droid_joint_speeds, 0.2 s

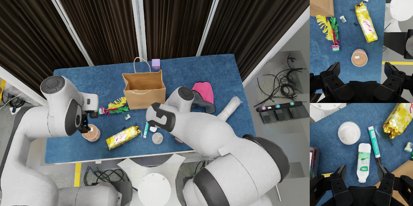R joints -5 -3 29 -156 39 153 152, 363 -72 112, -3 28 -96, 49 84 23, 60. L joints -1 -41 1 -154 1 112 44, 327 253 314, -2 0 -100, -100 -2 2, 85. Camera 54 -29 1165, 36 -1 -93, -6 -100 -1

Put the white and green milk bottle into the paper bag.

[0.00, 0.15, -0.01, 0.02, 0.02, 0.10, -0.07, 0.29, 0.00, 0.00, 0.00, 0.00, 0.00, 0.00, 0.00, 0.00]
